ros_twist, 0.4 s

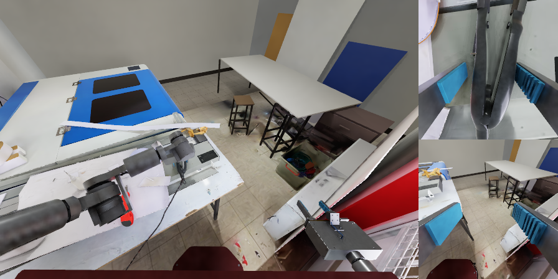R 267 -383 104, 93 1 -38, 0 -100 -1, 74. L 524 156 15, 32 13 -94, 36 -93 0, 67. Base. Camera 59 0 648, 71 0 -70, 0 -100 1

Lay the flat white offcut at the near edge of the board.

right_twist: {linear: {x: 0.000, y: 0.000, z: 0.000}, angular: {x: 0.00, y: 0.00, z: 0.00}}
right_gripper: {position: 0.074}
left_twist: {linear: {x: -0.003, y: -0.006, z: 0.096}, angular: {x: 0.00, y: 0.01, z: 0.00}}
left_gripper: {position: 0.065}
cmd_vel: {linear: {x: 0.000, y: 0.000}, angular: {z: 0.000}}
